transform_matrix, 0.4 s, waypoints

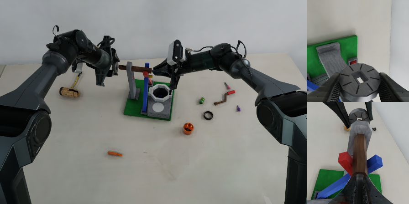R 493 -12 183, 24 85 -47, 97 -20 14, 10. L 519 138 182, 42 -34 -84, 85 -18 50, 46. Camera -2 27 714, 56 -3 -83, -5 -100 0
right matrix: -0.026 0.970 0.242 0.493 0.491 -0.198 0.849 -0.012 0.871 0.141 -0.471 0.183; gripper: 0.010
left matrix: 0.323 0.848 0.421 0.519 0.924 -0.185 -0.335 0.138 -0.207 0.497 -0.843 0.182; gripper: 0.046

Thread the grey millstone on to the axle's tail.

right matrix: -0.027 0.970 0.242 0.493 0.491 -0.198 0.848 -0.012 0.871 0.141 -0.471 0.183; gripper: 0.000
left matrix: 0.325 0.844 0.426 0.519 0.923 -0.185 -0.337 0.136 -0.206 0.503 -0.840 0.185; gripper: 0.034
